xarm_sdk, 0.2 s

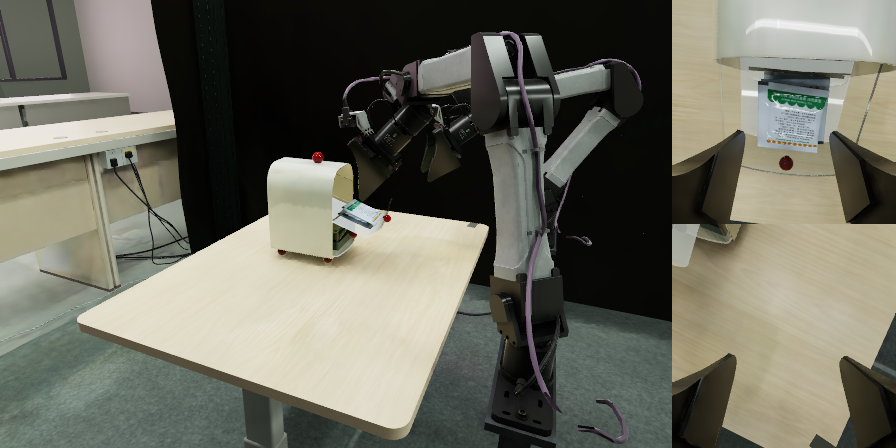R 273 -186 167, 73 34 -59, 42 -91 0, 87. L 344 42 170, 66 9 -74, 11 -99 -2, 72. Camera 23 883 419, 40 -85 -34, -91 -42 0
right.set_servo_cartesian([273.1, -185.7, 166.5, -179.7, -54.1, 24.4])
right.set_gripper_position(850)
left.set_servo_cartesian([344.2, 41.6, 170.1, -178.4, -41.9, 5.4])
left.set_gripper_position(708)

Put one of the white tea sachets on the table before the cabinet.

left.set_servo_cartesian([348.5, 39.8, 159.6, -179.0, -41.4, 4.3])
left.set_gripper_position(703)
